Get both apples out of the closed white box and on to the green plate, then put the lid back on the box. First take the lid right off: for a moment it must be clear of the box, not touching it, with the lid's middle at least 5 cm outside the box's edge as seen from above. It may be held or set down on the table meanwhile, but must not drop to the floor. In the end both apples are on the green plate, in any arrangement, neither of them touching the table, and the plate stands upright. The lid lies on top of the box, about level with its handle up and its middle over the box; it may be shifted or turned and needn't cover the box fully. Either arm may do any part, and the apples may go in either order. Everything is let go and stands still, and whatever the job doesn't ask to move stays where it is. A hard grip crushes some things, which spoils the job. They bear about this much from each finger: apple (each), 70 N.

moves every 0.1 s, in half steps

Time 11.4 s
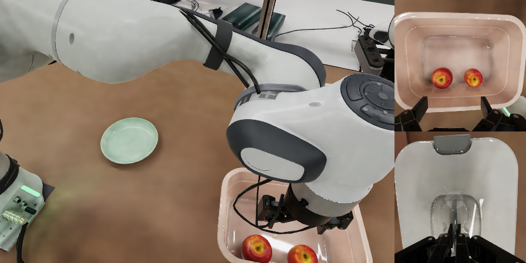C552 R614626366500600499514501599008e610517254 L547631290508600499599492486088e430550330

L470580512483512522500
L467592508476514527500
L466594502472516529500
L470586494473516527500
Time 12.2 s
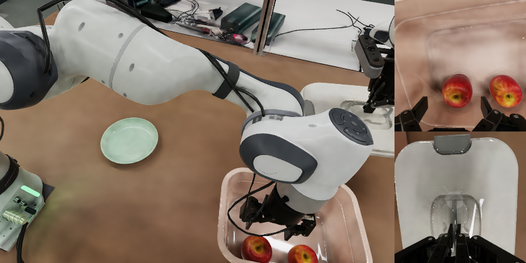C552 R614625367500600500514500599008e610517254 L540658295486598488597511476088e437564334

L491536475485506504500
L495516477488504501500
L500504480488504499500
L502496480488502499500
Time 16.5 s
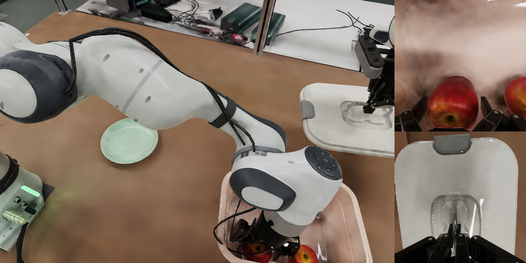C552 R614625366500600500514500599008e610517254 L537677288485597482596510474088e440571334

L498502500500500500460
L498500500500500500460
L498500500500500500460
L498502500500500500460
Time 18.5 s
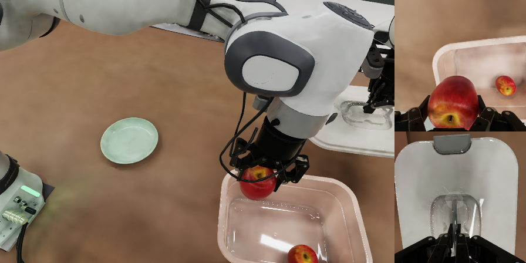C552 R614625366500600500514500599008e610517254 L529627314485597484596511476075e423543342

L326498606494504499490
L324504607
L328510606
L334520603
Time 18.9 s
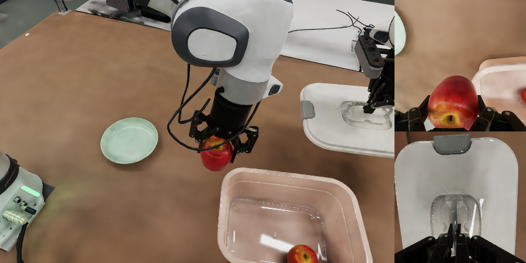C552 R614625366500600500514500599008e610517254 L510628330483597483596513476075e407530346

L343528600499502494490
L351536601499502494490
L357540601499502494490
L363542600497504494490
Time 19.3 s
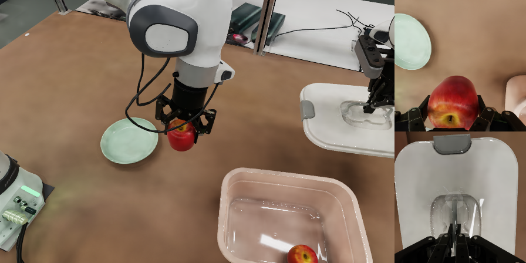C552 R614625366500600500514500599008e610517254 L486635350482597483596514476075e391521343

L369542599497504492490
L375542600497504492490
L377542598497504492490
L386540593497504492490
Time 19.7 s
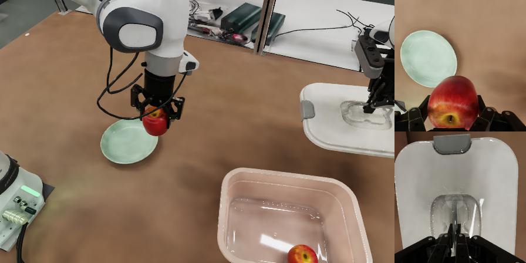C552 R614625366500600500514500599008e610517254 L466642369481597483596514476075e383518340

L393540588497504492490
L404540579497504492490
L415542572497504492490
L430550560499504492490
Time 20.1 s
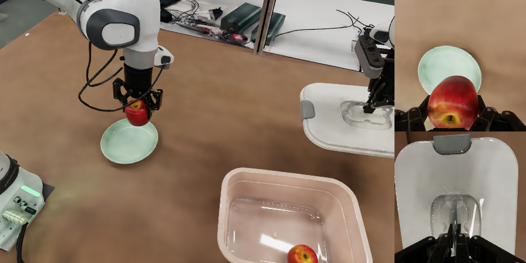C552 R614625366500600500514500599008e610517254 L451650382483597482597513477075e379517341

L443558551501506494490
L459566535500508496490
L475572523500508496490
L492570513499508496490
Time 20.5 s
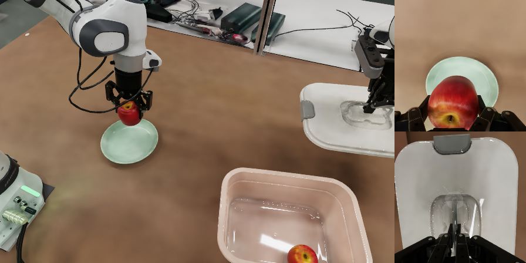C552 R614625366500600500514500599008e610517254 L443658388484597482597512477075e379518344

L501566506499508496490
L507546505498508498490
L510528503498506498490
L510512503499506496490
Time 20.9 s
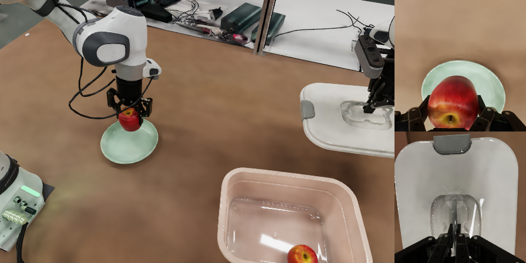C552 R614625366500600500514500599008e610517254 L442665388484597482596512476075e382519348

L511504505500504496490
L511500505500506496490
L510500503500506496490
L510502503
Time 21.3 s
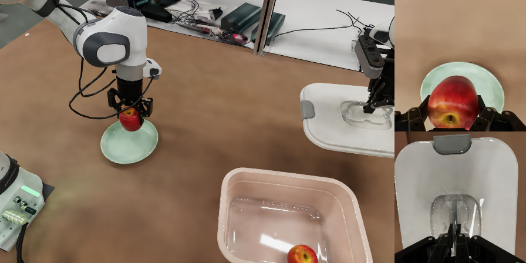C552 R614625366500600500514500599008e610517254 L443665389485597482596511476075e382519349

L508502501
L506502501
L504502499
hold
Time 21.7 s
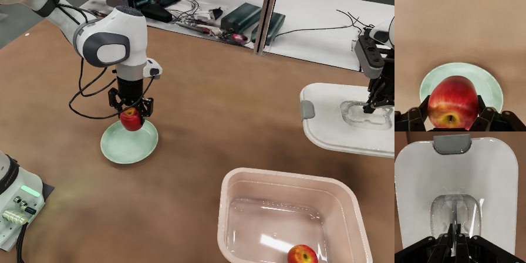C552 R614625366500600500514500599008e610517254 L443665389485597483596510474075e382519349

hold
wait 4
L500514500
L498528498
L499540496
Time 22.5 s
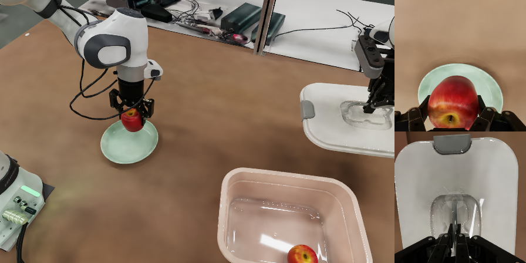C552 R614625366500600500514500599008e610517254 L444667389486597483596510473075e383520350

L499548494
L497546494
L497542494
L495532495
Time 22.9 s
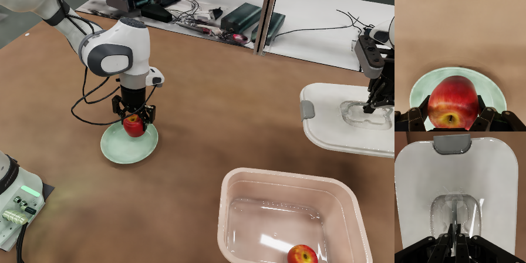C552 R614625366500600500514500599008e610517254 L444673388486597482596509472075e386522355

L494524497502494502490
L494514499502494502490
L494506501502494502490
L494504501
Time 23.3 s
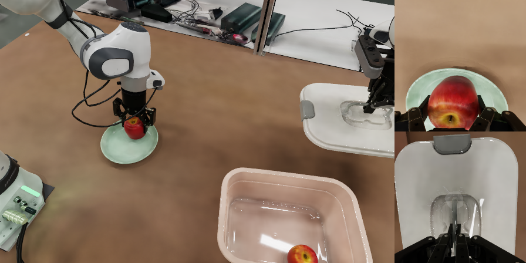C552 R614625366500600500514500599008e610517254 L444675388486597482596509472075e387523356

L494504501
L494504501
L494504501
L494504501
L494504501
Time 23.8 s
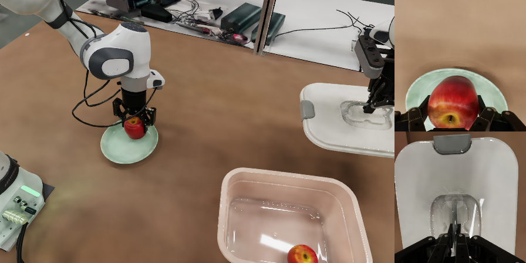C552 R614625366500600500514500599008e610517254 L444675388486597482596509474075e387523356

L494504501
L494504501
L494504501
L494502501
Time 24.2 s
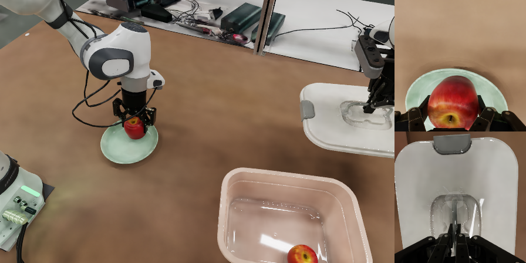C552 R614625366500600500514500599008e610517254 L444675388485597482596510475075e387523356

L494502501
L494502501500500500514
L494502499500500500513
L494502499500502500513
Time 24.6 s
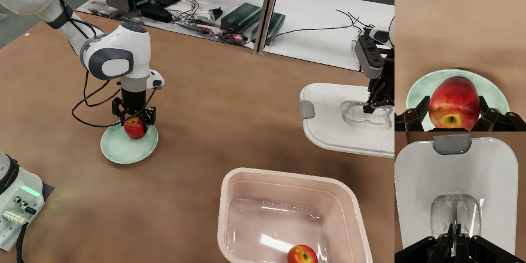C552 R614625366500600500514500599008e610517254 L443676389485597482596510475085e387523356

L498500498500500500507
L509472493
L511446491
L513406492
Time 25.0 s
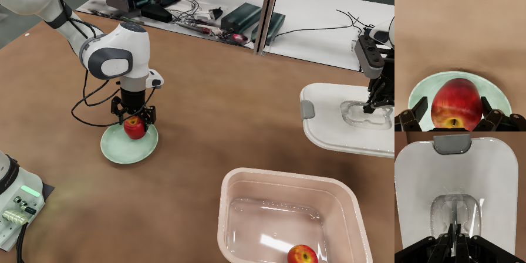C552 R614625366500600500514500599008e610517254 L443675389485597483596510475088e386522355

L512370487
L539350460496500498500
L565344433497500496500
L599372401495500491500
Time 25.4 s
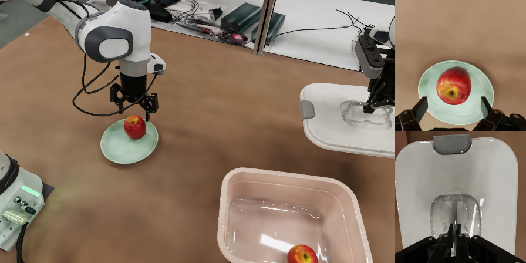C552 R614625366500600500514500599008e610517254 L449658387486598484597510476088e381518346

L620400378493498489500
L631426365491496489500
L636440363489494491500
L637444366489492491500
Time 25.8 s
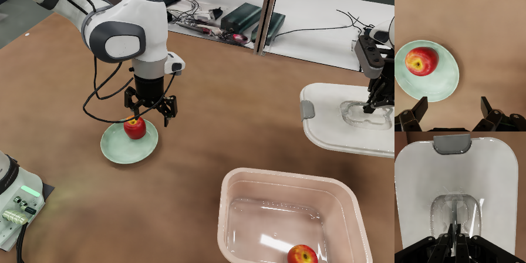C552 R614625366500600500514500599008e610517254 L467648371493599485597504477088e381517339

L641446368487492490500
L643448368487492490500
L647450367485492490500
L649456367485492490500
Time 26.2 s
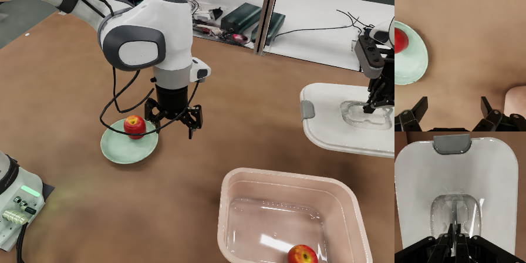C552 R614625366500600500514500599008e610517254 L486642354499599484598498480088e385518339

L653460368485492490500
L655466368487494490500
L659472370487494488500
L661480373489494489500
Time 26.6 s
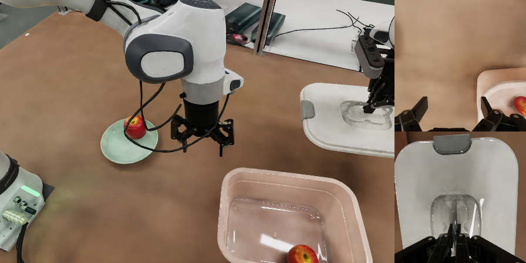C552 R614625366500600500514500599008e610517254 L503638338504598481598493483088e393521341

L662486375491494489500
L662492375491494489500
L664494375491494489500
L664494377491494489500
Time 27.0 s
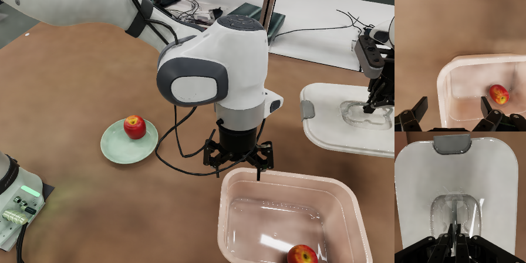C552 R614625366500600500514500599008e610517254 L526637318512597479598485486088e408530343

L666496379491494489500
L661502385493494491500
L655510390493496493500
L635534404494496497500
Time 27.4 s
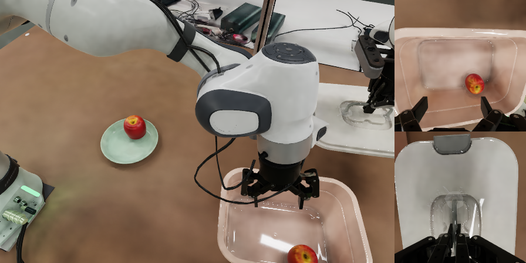C552 R614625366500600500514500599008e610517254 L547638301518596478597479488088e422542339

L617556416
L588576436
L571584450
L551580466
